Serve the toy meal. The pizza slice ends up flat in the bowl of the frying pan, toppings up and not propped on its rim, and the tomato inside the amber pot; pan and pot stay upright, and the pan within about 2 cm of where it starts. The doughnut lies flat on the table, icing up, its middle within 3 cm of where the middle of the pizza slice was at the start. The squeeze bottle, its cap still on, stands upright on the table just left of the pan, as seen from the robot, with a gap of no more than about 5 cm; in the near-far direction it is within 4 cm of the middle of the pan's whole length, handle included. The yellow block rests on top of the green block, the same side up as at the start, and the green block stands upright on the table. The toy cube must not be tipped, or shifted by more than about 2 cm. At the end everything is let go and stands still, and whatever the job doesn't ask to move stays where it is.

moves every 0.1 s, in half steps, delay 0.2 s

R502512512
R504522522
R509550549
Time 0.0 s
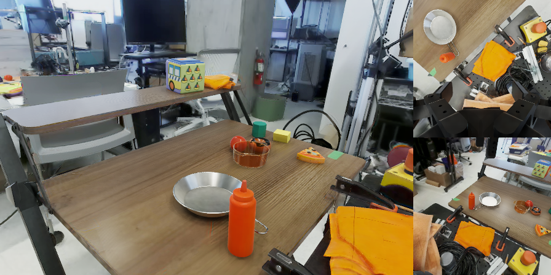C522 R553489337500600497599500511085

R515578572
R522612602
R529636625
R532654641500498500500
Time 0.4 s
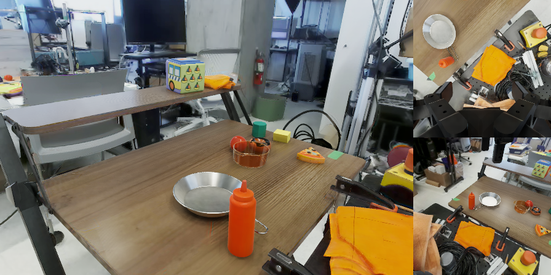C522 R554494344500600498599500511085

R535666648
R536670652
R538674654
R538676654500498500500
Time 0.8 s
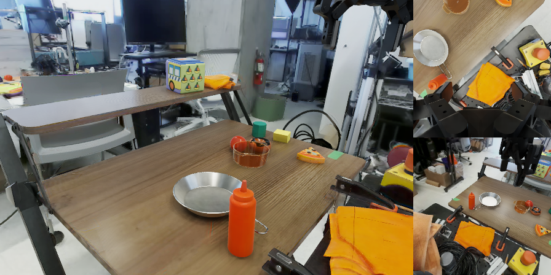C522 R557512362500600499599501511085

R538676654
R538676654
R538676652500498498500
R535668648
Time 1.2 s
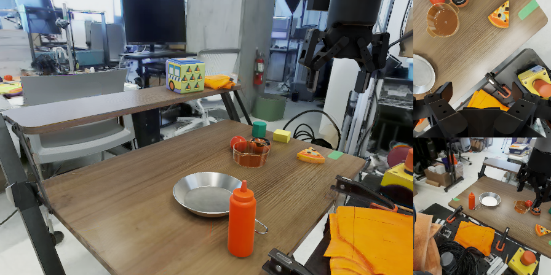C522 R561531381499600499599501512085

R532658645
R528636623502500500500
R525614603
R518588578
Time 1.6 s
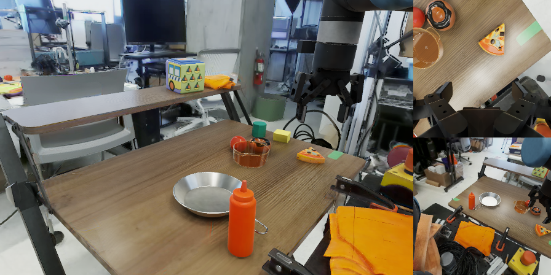C522 R565551399500600499599500513085

R515566558
R511546539
R507532527
R505520515
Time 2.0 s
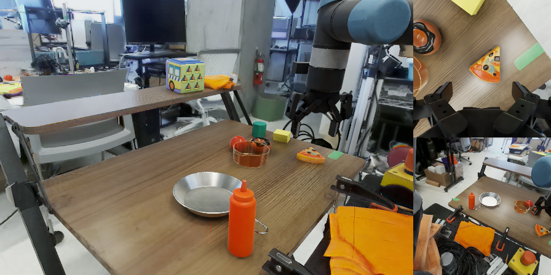C522 R567561408500600500599500513085

R504512509
R503508504
R502506502
R502504500
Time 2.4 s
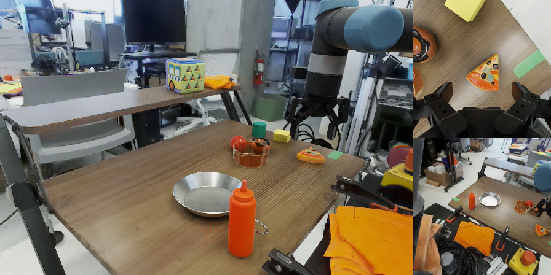C522 R567562410500600500599500513085

R502504500
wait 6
R498514500500496500495
R496530503500494500495
R496544503500494500494
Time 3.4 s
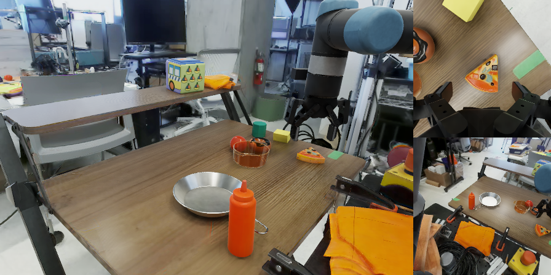C522 R567563411500600500599500513085

R496552503
R496548501
R498544498
R497534496
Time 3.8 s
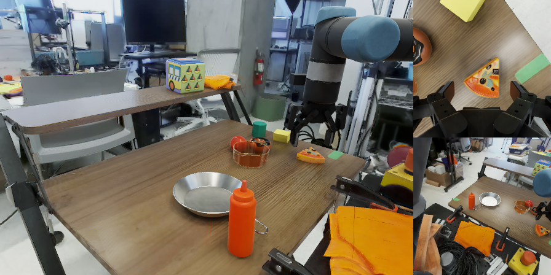C522 R567568411500600500599500515080

R497528494
R497518492
R497512492
R498508490
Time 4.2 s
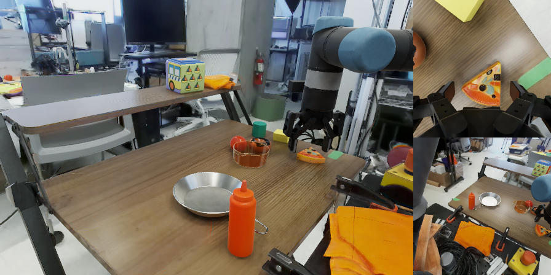C522 R567571412500600501599500515079

R498508490
R498506490498498500460
R498504490498498500460
R499502492498498500460
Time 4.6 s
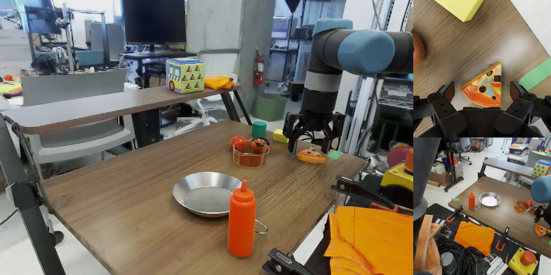C522 R567572412500600501599500515079

R499500494
R499500496500500500460
R500498500500500500460
R500496500500500500460
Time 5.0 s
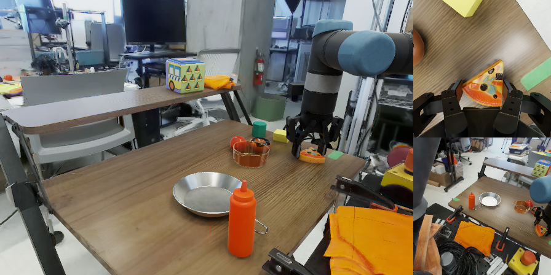C522 R567573411500600500599500516055

R500496500500500500460
R500496500
R500496500
R500496502
R500496502
R500478502
R500462502
R486436490
R472412481
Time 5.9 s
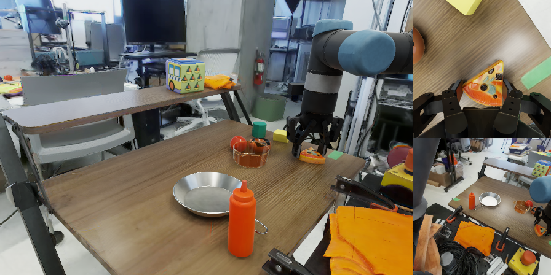C522 R567572410500600499599500516055

R437410453
R405416426
R372440397
R350462377
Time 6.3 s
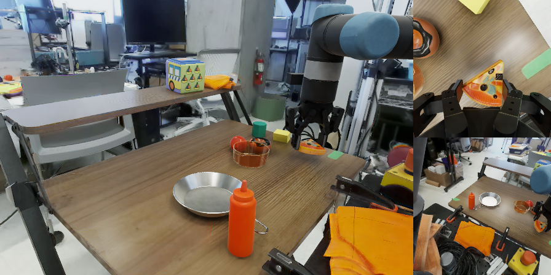C522 R562563406500600499599500516055

R335480365
R328492358
R325498355
R323500353
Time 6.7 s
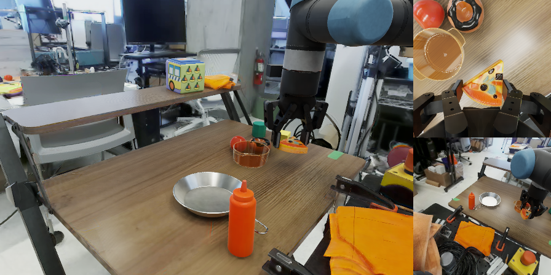C522 R544560391500600499599500516055

R328502358
R335502363
R359502383
R379500404
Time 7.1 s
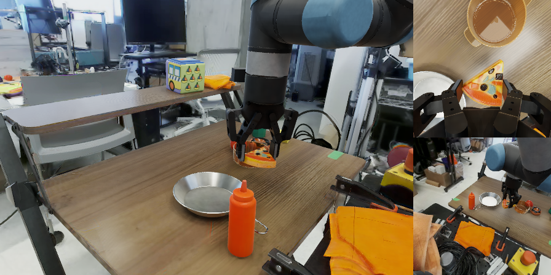C522 R523560373500600499599500516055

R406498430
R428498450
R448496469
R462496482
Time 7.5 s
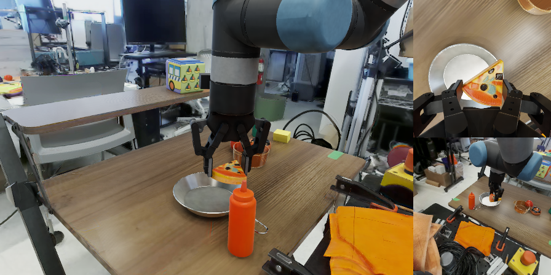C522 R511561362500600499599500516055

R475494494
R482494501
R489494504
R491494508
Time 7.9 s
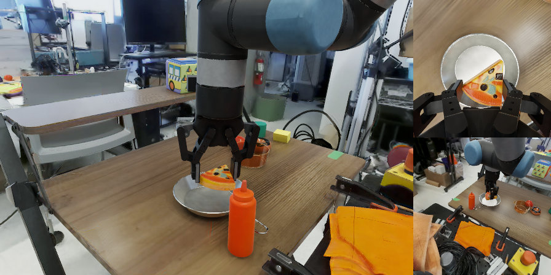C522 R507561358500600499599500516055

R491494508
R494494509
R495494507
R497496505
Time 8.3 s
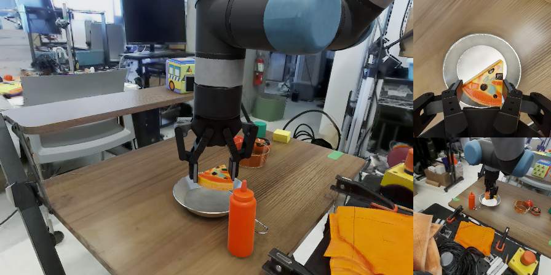C522 R506561359500600499599500516055

hold
hold
hold
hold
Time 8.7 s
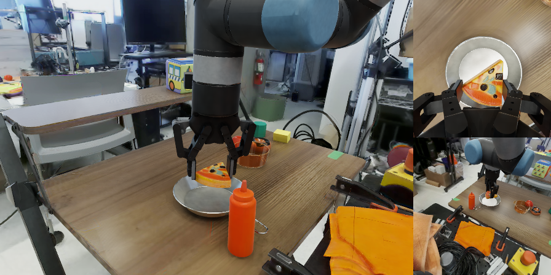C522 R505560359500600500599500516055

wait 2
R502516498
R502528498
R500542498
R502552498
R501552496
R503550495
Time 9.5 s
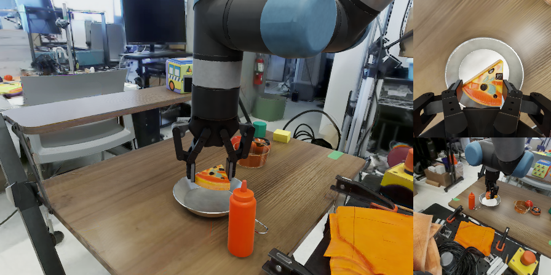C522 R505563360499600500599501516055

R503542495
R503534495
R505528495
R505522493
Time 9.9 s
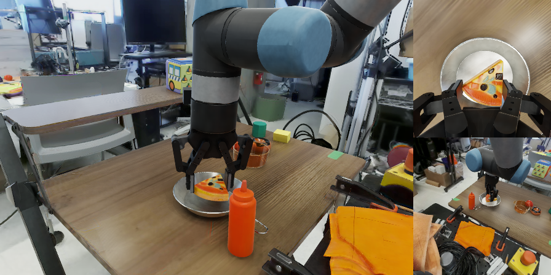C522 R505568360499600500599501516055

R505518493
R505512493
R505510495
R503508495
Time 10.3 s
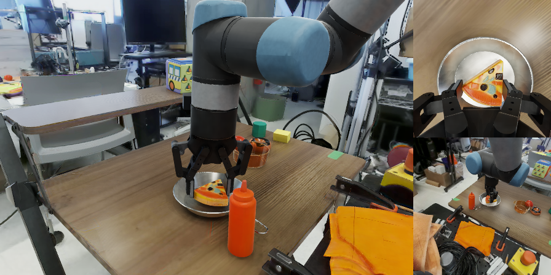C522 R505570360499600500599501516055

R503506495
R503506495
R503504495
R502502498
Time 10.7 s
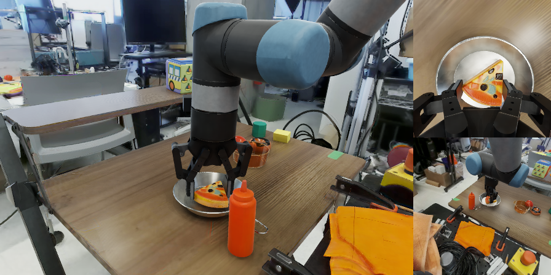C522 R505571360500600500599500516055

hold
hold
hold
R500498500500500500514
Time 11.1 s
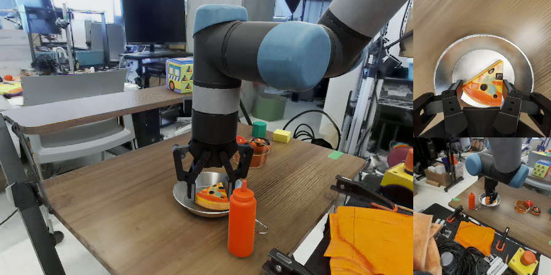C522 R505572359500600500599500516055

R500498500500500500512
R500498500500500500512
R500498500500500500512
R500498500500500500512
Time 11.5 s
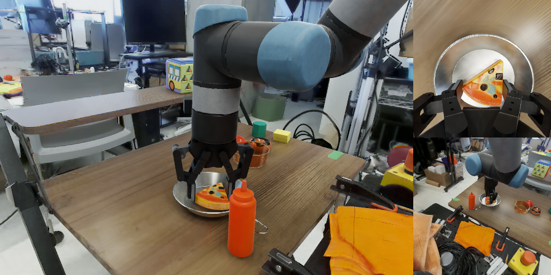C522 R505572359500600500599500516055

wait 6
R498484500
R498468500
R503434491
R505402483
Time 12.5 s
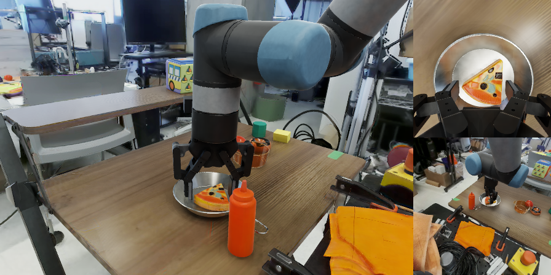C522 R505571359500600499599500516067

R517378450
R528364420
R541376389
R549394369
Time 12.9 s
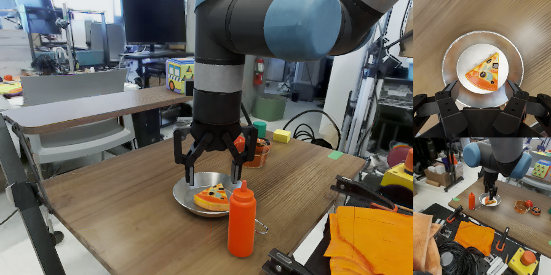C522 R506561356500600499599500516067

R548420373
R544440386
R535460410500500500495
R526472432500500500495
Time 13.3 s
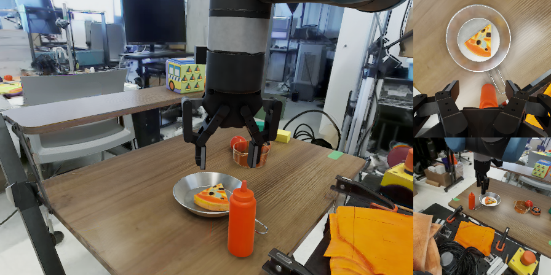C522 R511547343500600500599500516067

R520482452500500500495
R514488465
R510494478
R506498487
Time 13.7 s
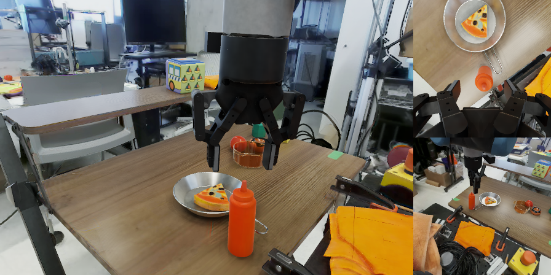C522 R514543334499600500599501516063

R505500493
R503502495
R502502498
R502502498
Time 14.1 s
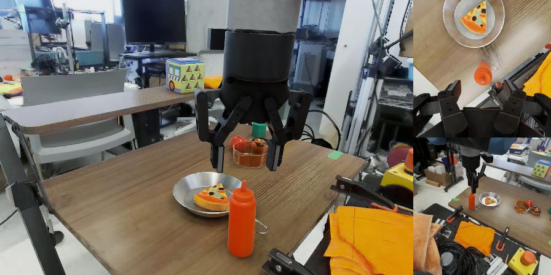C522 R515542331500600500599500516062

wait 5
R500518500
R500534500
R500560500
R500582500
R500584500
R500580500
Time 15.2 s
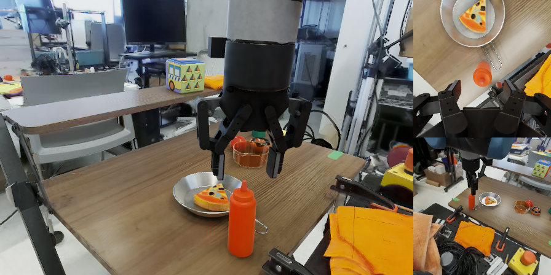C522 R515547331500600500599500516062

R500564500
R500552500
R500538500
R500528500
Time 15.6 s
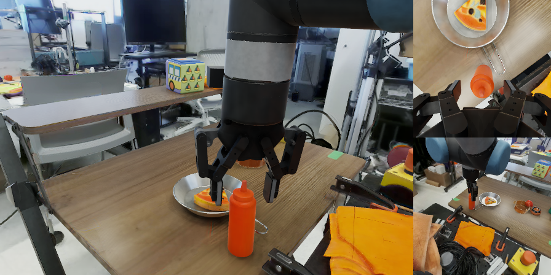C522 R515555331500600500599500516062

R500518500
R500512500
R500508500
R500506500
